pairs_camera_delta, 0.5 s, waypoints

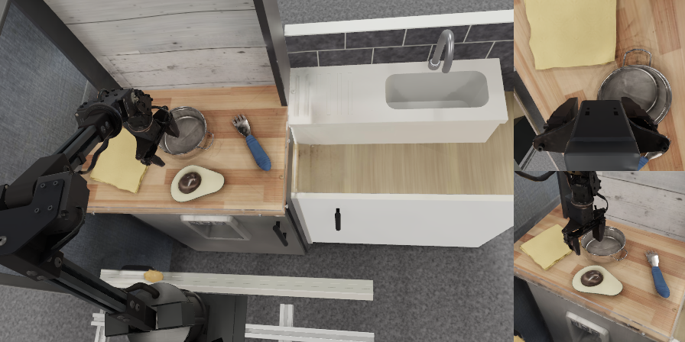R -163 -43 750, 18 35 92, 39 -88 26, 51. Camera 700, -18 -35 -92

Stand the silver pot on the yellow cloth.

position x=+7 y=+12 z=+27 rotation rx=+0.2 ry=+0.3 rz=+0.1 grip=-24
